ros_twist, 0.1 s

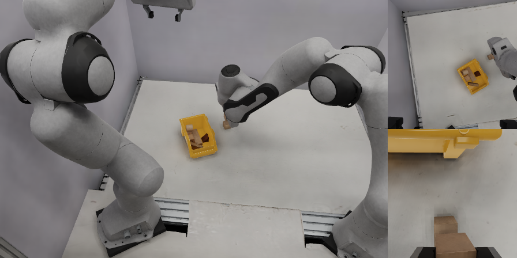R 486 85 88, 20 -2 -98, 92 36 17, 30. L 425 319 562, 0 -1 -100, -15 -99 1, 78. Camera -434 123 993, 67 8 -74, 11 -99 0

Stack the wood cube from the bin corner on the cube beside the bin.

right_twist: {linear: {x: 0.000, y: -0.001, z: -0.033}, angular: {x: 0.02, y: 0.02, z: -0.04}}
right_gripper: {position: 0.020}
left_twist: {linear: {x: 0.000, y: 0.000, z: 0.000}, angular: {x: 0.00, y: 0.00, z: 0.00}}
left_gripper: {position: 0.078}
